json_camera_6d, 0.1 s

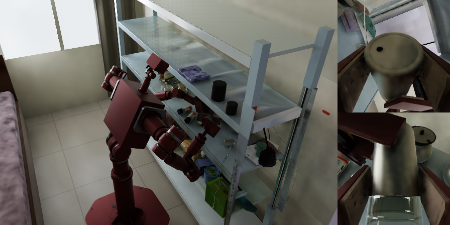R 282 27 1921, 29 -10 95, 94 19 -27, 39. L 289 0 1949, 69 44 -57, -21 -63 -75, 39. Base. Camera 1245, 0 -83 -56
{"right": {"position": [0.282, 0.027, 1.921], "rotation": [0.157, -0.976, -0.154, 0.944, 0.194, -0.267], "gripper": 0.039}, "left": {"position": [0.289, 0.000, 1.949], "rotation": [0.690, -0.638, 0.341, -0.213, -0.630, -0.747], "gripper": 0.039}, "base": [0.000, 0.000, 0.000]}

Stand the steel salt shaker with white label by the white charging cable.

{"right": {"position": [0.282, 0.027, 1.922], "rotation": [0.138, -0.970, -0.201, 0.945, 0.190, -0.268], "gripper": 0.027}, "left": {"position": [0.289, -0.001, 1.949], "rotation": [0.681, -0.665, 0.306, -0.232, -0.593, -0.772], "gripper": 0.027}, "base": [0.000, 0.000, 0.001]}
